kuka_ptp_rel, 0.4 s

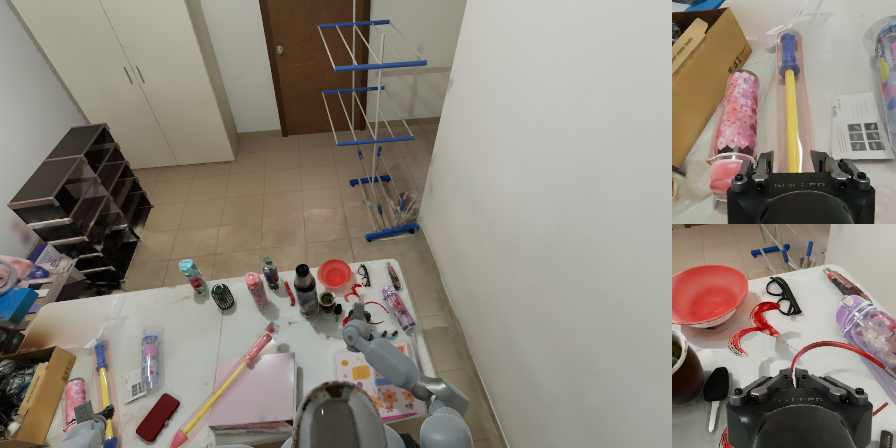R joints -40 70 -19 87 73 -22 69, 608 -146 67, 68 -21 -70, -29 -96 0, 5. L joints 60 5 41 -66 -109 -3 2, 311 860 78, 49 44 -75, 42 -87 -24, 46. Camera -74 -5 1375, 68 -4 -73, -10 -99 -3

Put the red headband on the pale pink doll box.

R: PTP_REL {A1 -5.74, A2 -8.51, A3 1.29, A4 18.96, A5 4.33, A6 -5.32, A7 4.17}
R: GRIP(0.0)
L: PTP_REL {A1 0.00, A2 0.00, A3 0.01, A4 -0.02, A5 -0.04, A6 0.00, A7 -0.05}
L: GRIP(46.2)
